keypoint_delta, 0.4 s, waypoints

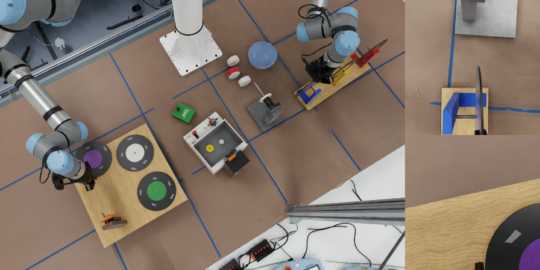R -486 1311 148, 1 100 -3, -30 3 95, 0. L 518 1248 595, 0 100 0, -57 0 82, 4. Camera 1445, 0 97 26, 100 0 0

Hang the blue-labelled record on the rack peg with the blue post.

R500500500501500496499500504 L503500495504500496499500503
